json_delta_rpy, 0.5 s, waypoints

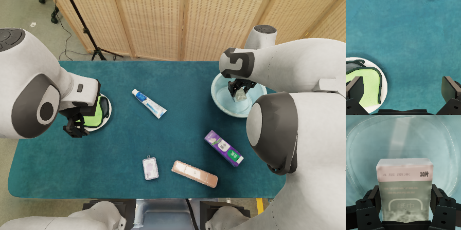R 560 -321 78, -17 -6 -98, 28 -96 0, 49. L 323 249 301, -3 0 -100, -100 -2 3, 85. Camera 128 -23 853, 37 1 -93, 4 -100 0

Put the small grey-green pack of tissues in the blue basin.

{"right": {"position": {"x": 0.9, "y": 3.4, "z": -31.1}, "rotation": {"roll": 0.4, "pitch": -0.1, "yaw": 0.1}, "grip": 0.11}}
